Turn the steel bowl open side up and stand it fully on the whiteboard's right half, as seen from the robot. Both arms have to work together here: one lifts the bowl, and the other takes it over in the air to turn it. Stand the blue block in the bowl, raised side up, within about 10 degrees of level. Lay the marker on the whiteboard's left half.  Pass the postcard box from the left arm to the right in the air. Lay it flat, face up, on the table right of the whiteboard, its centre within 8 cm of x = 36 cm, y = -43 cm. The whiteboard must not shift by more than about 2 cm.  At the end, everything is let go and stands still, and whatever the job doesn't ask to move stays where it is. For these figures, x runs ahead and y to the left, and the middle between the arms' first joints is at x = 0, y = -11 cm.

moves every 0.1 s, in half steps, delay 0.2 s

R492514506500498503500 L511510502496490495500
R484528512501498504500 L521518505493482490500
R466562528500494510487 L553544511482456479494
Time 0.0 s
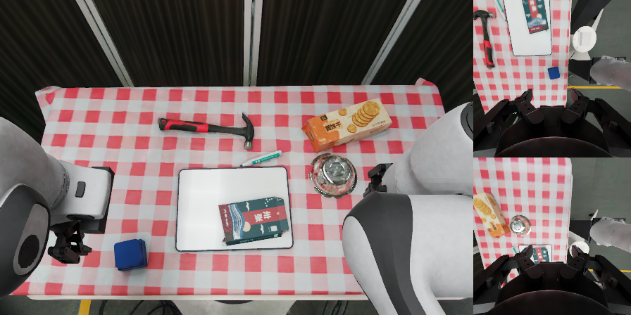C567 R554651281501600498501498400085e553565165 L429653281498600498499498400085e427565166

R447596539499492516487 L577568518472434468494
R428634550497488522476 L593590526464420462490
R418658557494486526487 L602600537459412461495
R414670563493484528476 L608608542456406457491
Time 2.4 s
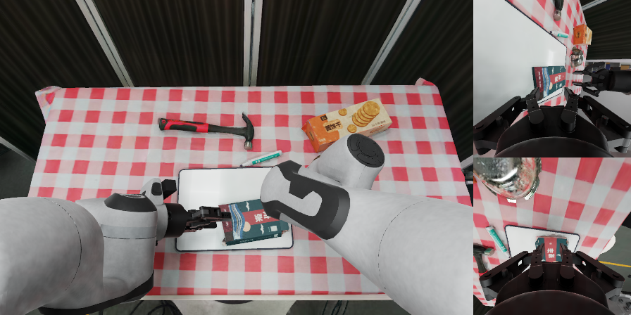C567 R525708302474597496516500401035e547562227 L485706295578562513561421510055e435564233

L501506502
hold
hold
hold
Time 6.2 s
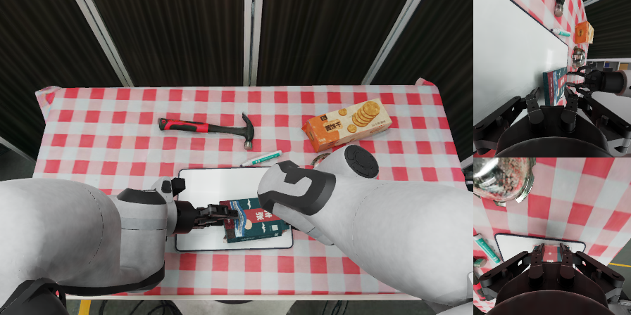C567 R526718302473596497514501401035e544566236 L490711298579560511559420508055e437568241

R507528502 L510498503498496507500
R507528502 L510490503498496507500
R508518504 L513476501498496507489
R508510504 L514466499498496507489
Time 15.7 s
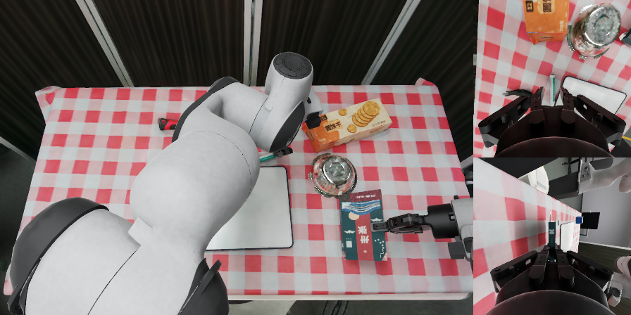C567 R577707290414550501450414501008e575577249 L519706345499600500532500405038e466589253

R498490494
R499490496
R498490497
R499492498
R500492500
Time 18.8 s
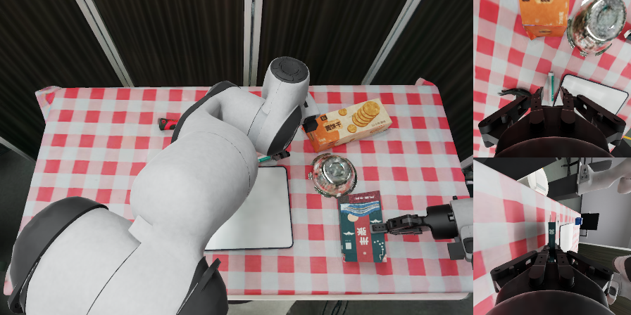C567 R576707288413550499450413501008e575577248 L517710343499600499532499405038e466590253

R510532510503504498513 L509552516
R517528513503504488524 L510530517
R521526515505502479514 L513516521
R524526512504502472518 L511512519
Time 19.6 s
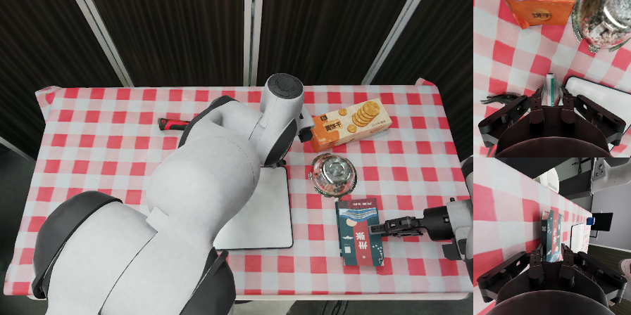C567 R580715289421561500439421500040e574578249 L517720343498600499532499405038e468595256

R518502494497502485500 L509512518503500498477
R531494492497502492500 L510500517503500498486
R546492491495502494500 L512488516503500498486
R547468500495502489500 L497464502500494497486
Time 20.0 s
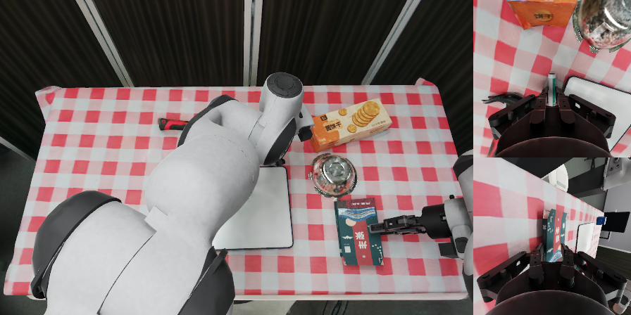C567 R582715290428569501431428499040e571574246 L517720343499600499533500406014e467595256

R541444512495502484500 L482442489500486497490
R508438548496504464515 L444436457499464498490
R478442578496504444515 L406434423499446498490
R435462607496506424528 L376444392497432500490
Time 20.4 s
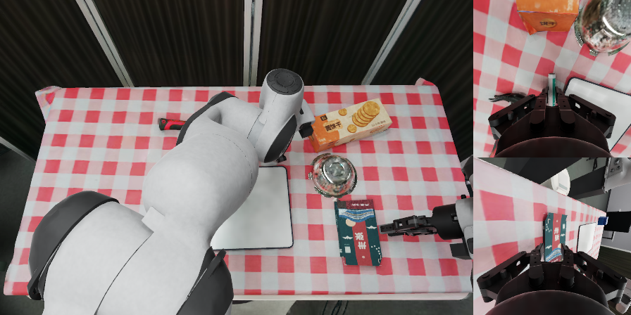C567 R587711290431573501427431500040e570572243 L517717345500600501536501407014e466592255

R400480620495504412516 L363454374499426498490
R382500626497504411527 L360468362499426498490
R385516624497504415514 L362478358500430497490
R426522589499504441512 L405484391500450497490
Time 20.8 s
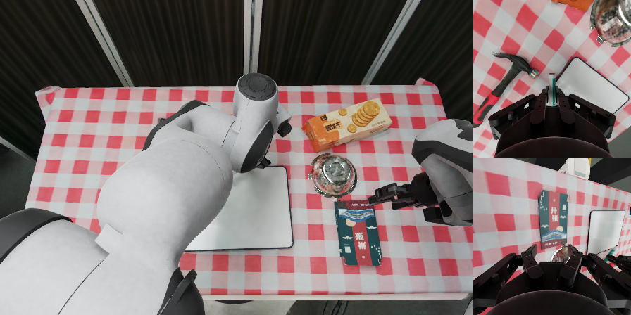C567 R580704306464593500407464503069e560565233 L500710335498600500563501422014e460581247

R452538580500504460500 L418498401502464496490
R475550581499504471500 L426508413502474496490
R493552579497506480500 L437516427502482496490
R494550574497504485500 L448518439500488497490
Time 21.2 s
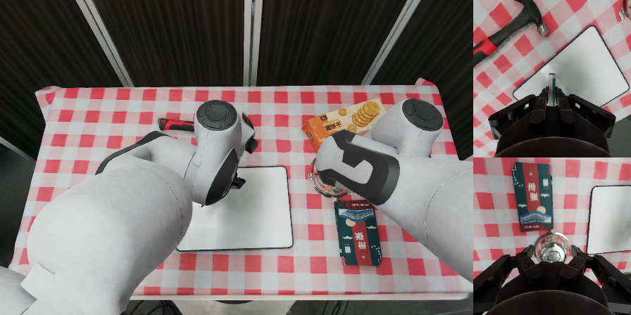C567 R561705320494600501400494504082e549565234 L482710319498600500580501440014e452571238

R499544556497502490500 L470508460500492497490
R504534539497502492500 L488498477499494496487
R507524527498502494500 L499492488501494494490
R507518520499504496500 L500490493502496496490
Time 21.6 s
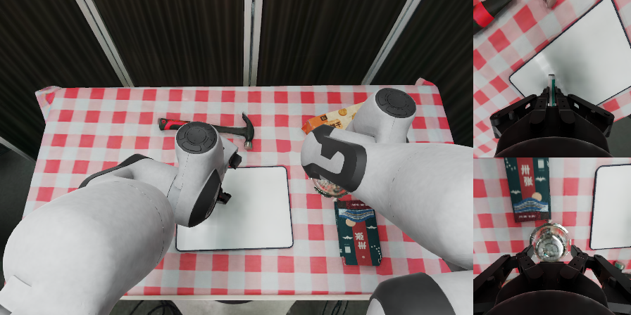C567 R559709327498600501400498504082e546569241 L475713312498600499582502443010e450569236

R506516518 L500490493502496496490
R506516515 L500492493
R506516515 L499492491
R505514511 L500494493500498497486
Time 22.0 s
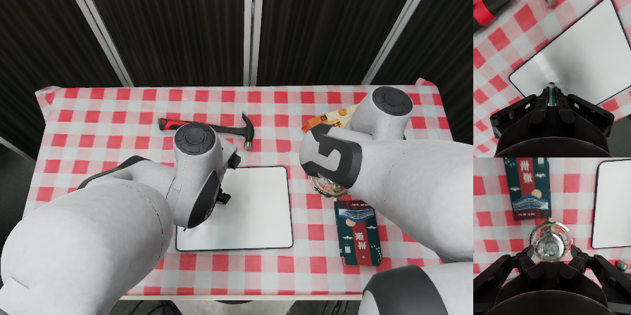C567 R560709328499600501400499505082e545570242 L476713312499600500583501444014e449568235

R503510508 L501496494500500500486
R501506504 L500498497500502500486
L501502502
R499496498 L501502502
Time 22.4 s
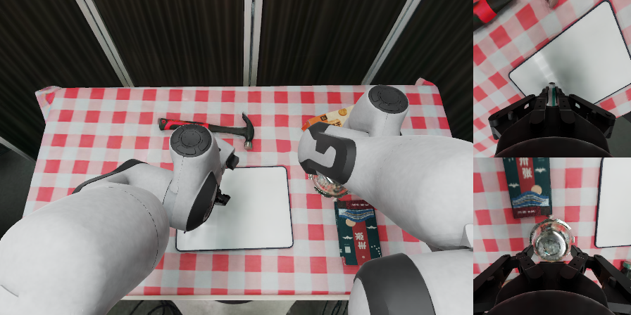C567 R560711330500600500400500506082e544571245 L476711311500600500584500445014e449567234

R499494498 L500504503
R500494497 L500504503
R500494497 L500504503
R499494496 L500504503
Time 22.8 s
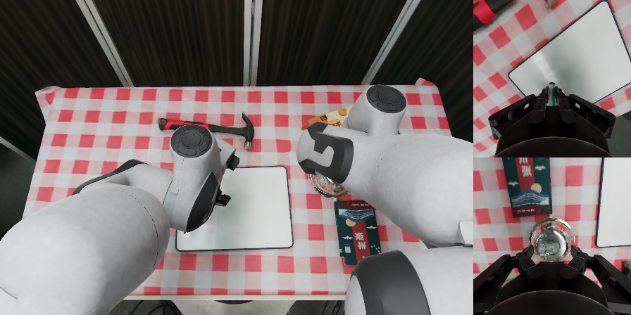C567 R560712330501600500400501506082e544572245 L476711311500600500583500445014e449567233

R498496497 L500504503
R498496497 L500504503
R496496495 L500504503
R498494497500500500490 L500512503
R496496495500500500490 L500522503
R500498497500500500504 L500538503
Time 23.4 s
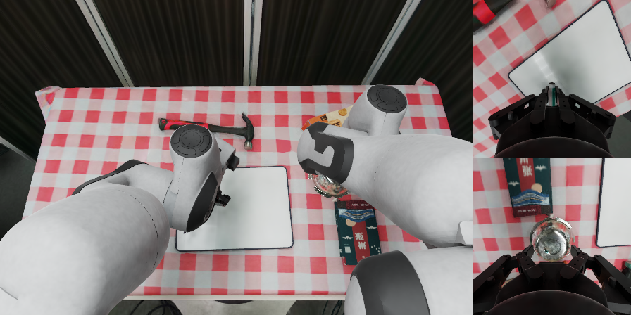C567 R561711330501600500400501506082e544572245 L476711311500600500583500444014e449567234

R503500498498500501513 L500550503
R505506496498500501512 L501548502
R503512498 L502542503
R502516496 L504526505500500500518
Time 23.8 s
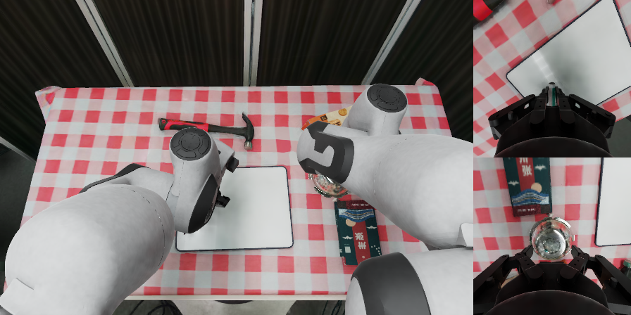C567 R560711331501600501400501506085e544571245 L475716311500600500583500445014e451569236

R502520496 L505514506500500500518
R503524498 L504506509499500498518
R503528498 L504506509499500498512
R503532500 L504496509
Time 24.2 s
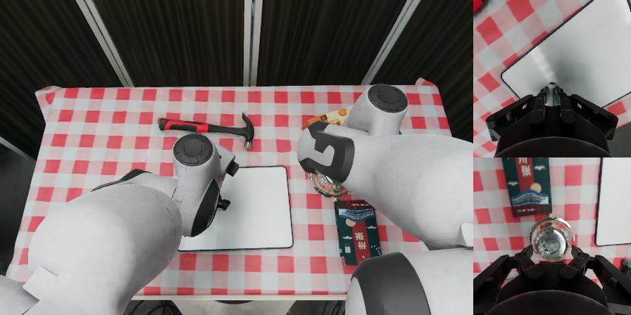C567 R560711330500600501400500507085e544571245 L475719310499600500583501444026e452570237

R503534500 L504484509
R504530502 L505462506
R502526503 L505440504
R502522503 L503432500
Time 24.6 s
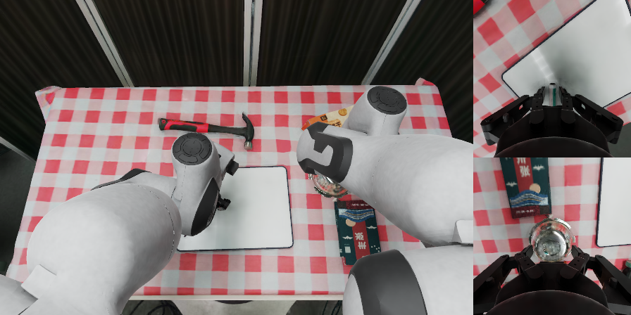C567 R560713330500600500400500508085e543572245 L475718311500600501583501445032e451570237

R502520503 L498430497
R504518505 L495446494
R504518505 L496464491
R504516505 L493480488
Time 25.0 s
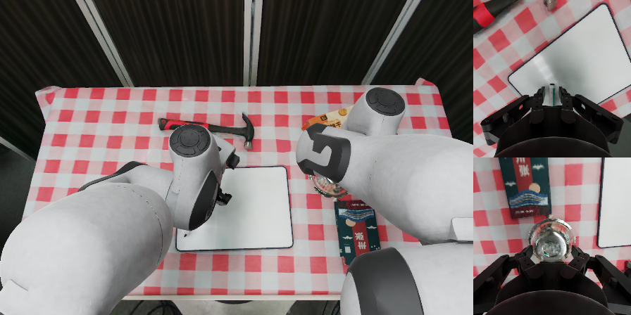C567 R560713330500600500400500508085e543572246 L476712313502600501583499444032e449568235

R504512505 L493488488498498507500
R502508503 L492490486498498507500
R501506504 L492490486498498507500
R501506504 L496490488
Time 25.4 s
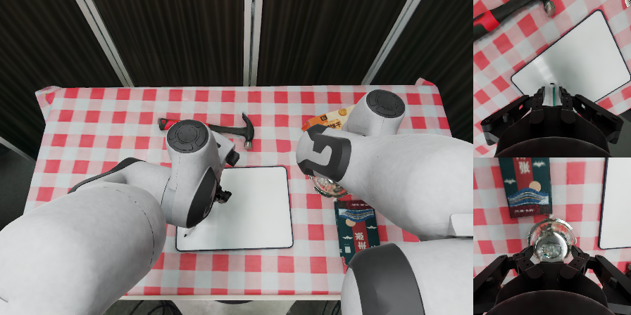C567 R561715330500600500400500506085e544573247 L476709313501600501582499443032e448567233

R501506504 L499490491
R501506502 L500492493
R500506500 L499496496
R500506500
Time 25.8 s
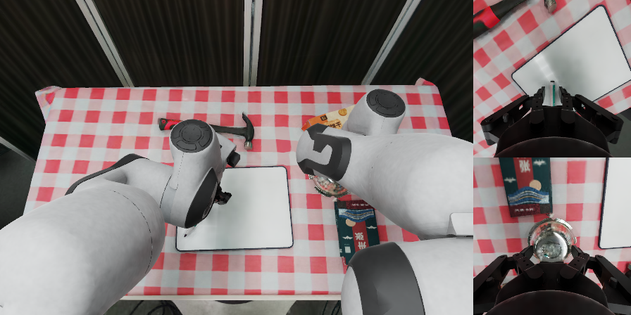C567 R561715330500600500400500506085e544573247 L476708312499600500583501444032e447566232

R500506500
R500506500
R502506499
R502506499
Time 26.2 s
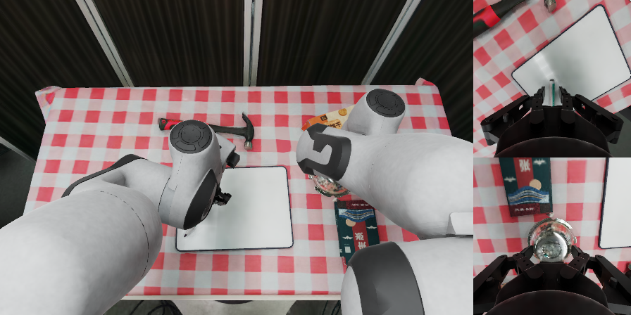C567 R561715330500600500400500506085e544573247 L476708311499600500583500445032e446566231

R502506499
R500504500 L501494502497498490500
R500500500 L502488503494496482500
R500500500499500498490 L502470503489490461500
R500498500499500498490 L502454503483488443500
R499496498499500498479 L501434504479486424506
R500498493497500500481 L501418509478484412506
R501492487497500500482 L506412515478482409508
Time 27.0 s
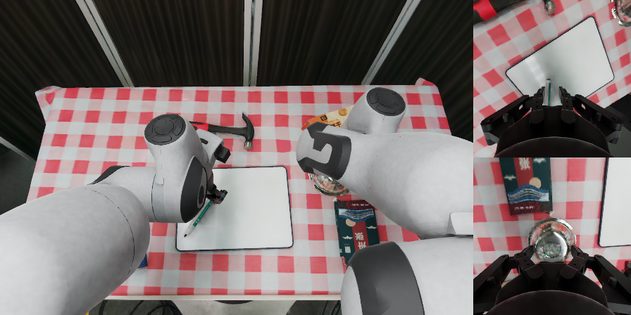C567 R561714332500600501400500506082e544573247 L476705310517598493585482451032e443565231

R503484483497500500482 L510412520480482408500
R500452473496500505490 L518416524481480407500
R497418462495500511490 L523422528482478404500
R477390452498500534490 L531432532481478407500
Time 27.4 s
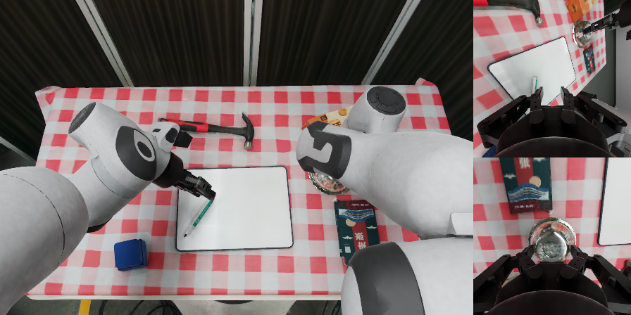C567 R561714332500600502400500506081e544573247 L476693308559579484572439467040e435563231

R458364446500498554490 L536446536483478409500
R436360443502498578490 L544454540483476409500
R422364441505498591490 L548458542480474405500
R409374440506498600490 L546462543482474411500
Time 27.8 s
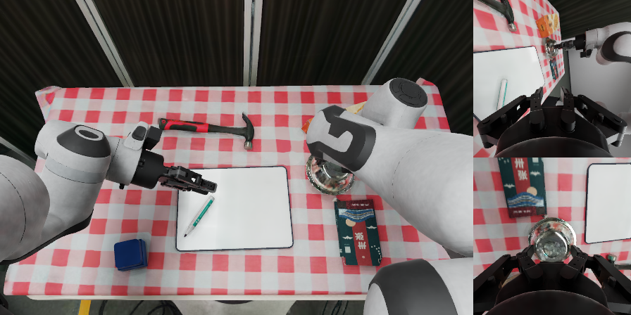C567 R556702329479598500402479506081e549568240 L481678307592535484533407487040e430567237

R403382442505496605490 L542466544484474417500
R403390445504496604490 L529478543492478434500
R405392451504496601490 L521482542498480450500
R408396459505496598490 L508492541504484468500
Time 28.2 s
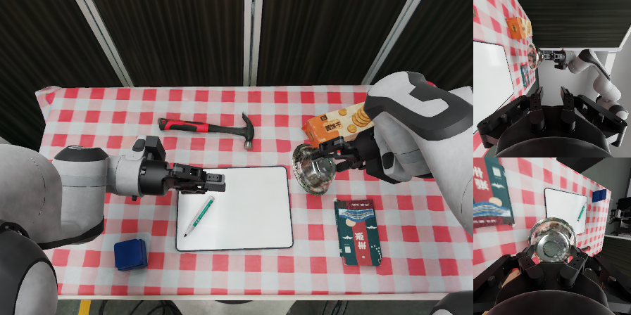C567 R544688324436577502423436505081e555565235 L487671307600497491497400502040e429572248

R409400460503496599490 L501494542506486481500
R410406459503494599490 L495496541509488489500
R413408459503494599490 L494498539510488490500
R416410460502492598490 L494498536509488491500
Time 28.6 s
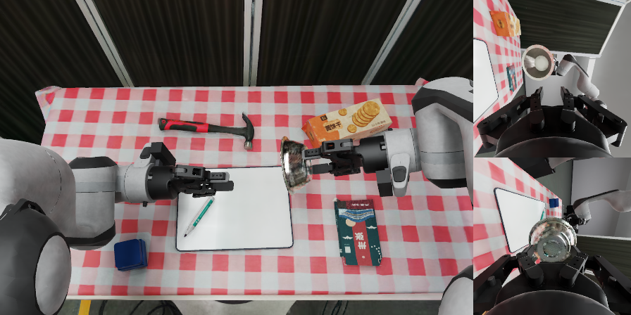C567 R531674319406534505466406502081e559567238 L490670308598483495483402506040e429577253

R419408460501492596490 L496500535509488491500
R437422464501492576490 L496504528508490494500
R455436469500492557490 L497508520506494495500
R477450475500494534490 L500508510
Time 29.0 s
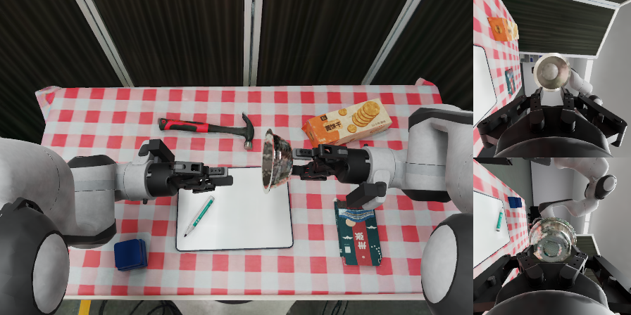C567 R517662315402480504520402499081e562575250 L489668311598481498481402502040e428578254

R493454480501494519490 L501504504
R503458483500494510490
R505458484499492506490
R503460483499492506490 L500496497
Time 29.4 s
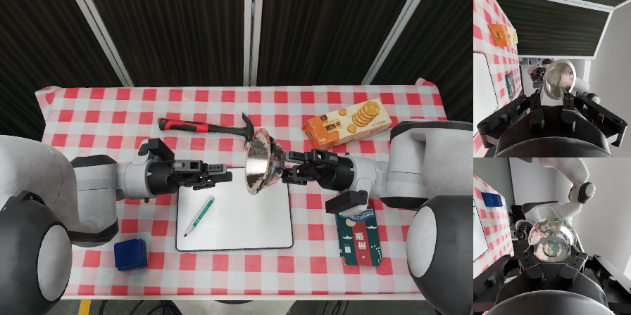C567 R514661314405468504532405498081e562580255 L489670313598479499479402500040e427579256

R500462483499492506490 L500496497
R497468482500492503490 L500496497
R497476485497492500490 L500496497
R497486485496494498490 L500496497
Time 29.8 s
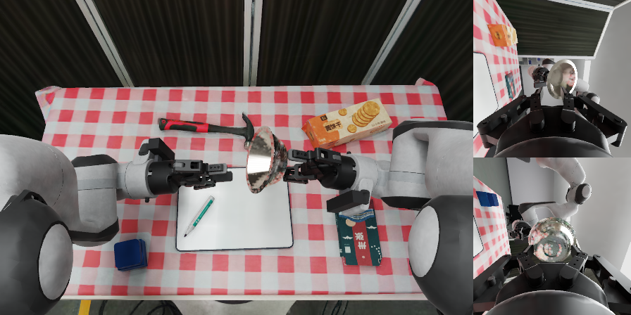C567 R514658314406465504534406498081e563579255 L489670313598479499479402500040e427580256

R497494485498494497490 L500496497
R498502487 L500496497
R499506491 L500496497
R498508494 L500496497
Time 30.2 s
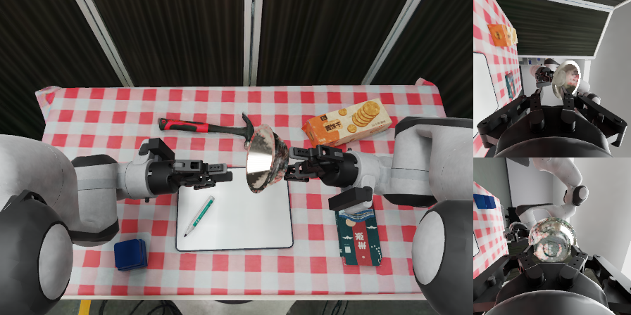C567 R514655313406466501534406499081e563578253 L489670313598479499479402500040e427579256

R499506498 L500498497
R500506500
R501504502 L499500496
R500504503 L499502496
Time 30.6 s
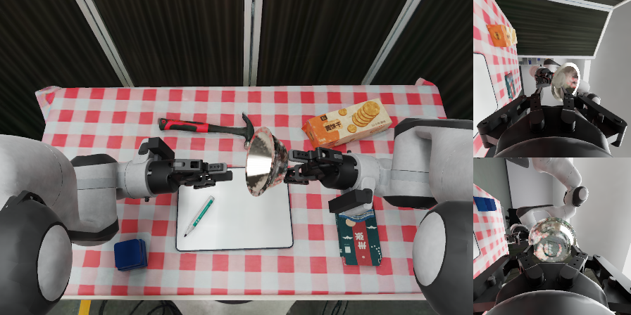C567 R514656312406466501534406500081e562578253 L489669313598479499479402500040e427579256

R500504503 L499502496
R500504503 L500502497
R500504503
hold
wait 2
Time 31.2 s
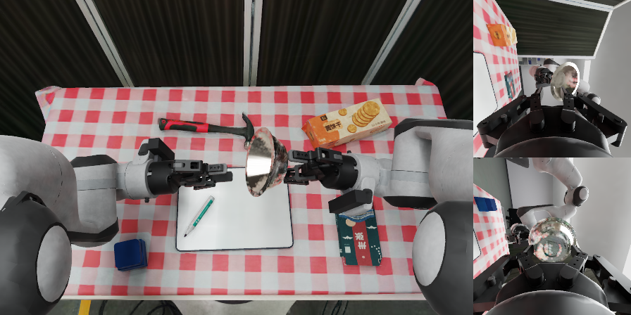C567 R514656312406466501534406500081e562578253 L489669313598479499479402500040e427579256

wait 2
L509500499
L517498500
L540494498
L560488498
L582484500
L590480498
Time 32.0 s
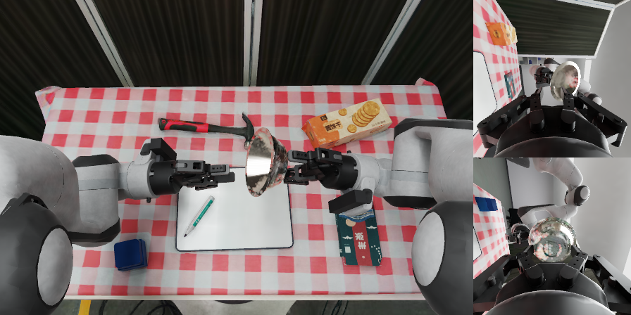C567 R514656312406466501534406500081e562578253 L492669312598480498480402500040e429578255

L574482500
L554486500
L527492503
L509496506
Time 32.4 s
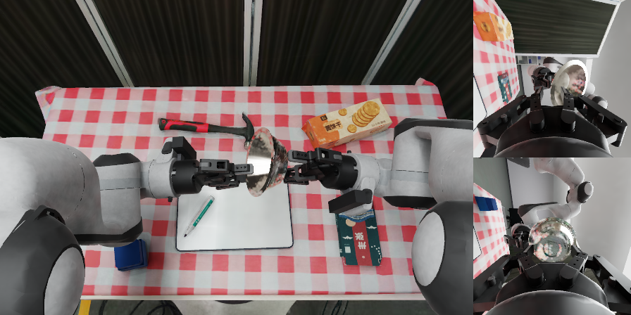C567 R514656312406466501534406500081e562578253 L505666311598480497480402500040e432577253

L501498509497496500460
L501498509497496500460
L500498507499498498460
L501498504499498498475
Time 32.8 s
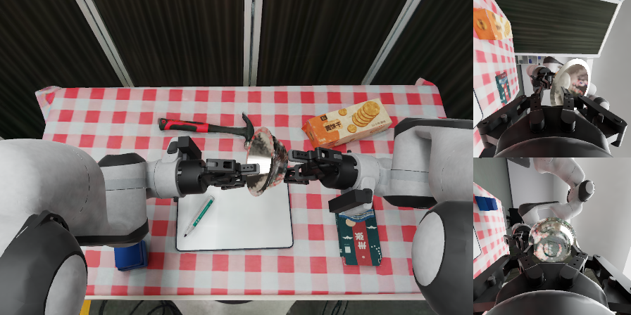C567 R514656312406466501534406500081e562578253 L505666311598480498480402501025e433576252

L501500502500500500488
R502496499500500503485 L500498500500500497491
R502496499500500503506 L500498500500500497491
R502496499500500503506 L500498500500500497491
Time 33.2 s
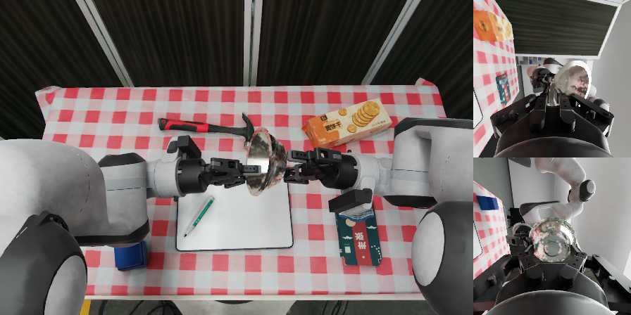C567 R514657312406467501533406499079e562578253 L506666312598480499480402501009e433576252

R513500498498500501506
R526506498
R555518497 L496508501500500507491
R579526497498500497500 L494518499500500517491
